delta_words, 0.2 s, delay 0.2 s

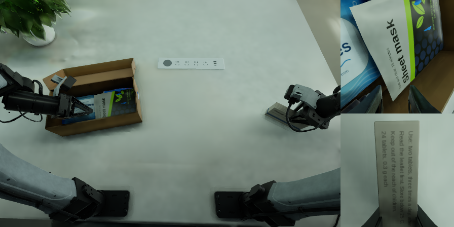R 410 506 204, -21 97 12, 54 1 84, 24. L -293 498 225, 70 71 14, 72 -68 -16, 27. Camera 572, -1 92 39, 100 1 0

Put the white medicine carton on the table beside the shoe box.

R left 1 down 16 near 3 tipaway 0 close 4 L left 2 up 4 near 3 tipnear 1 open 1
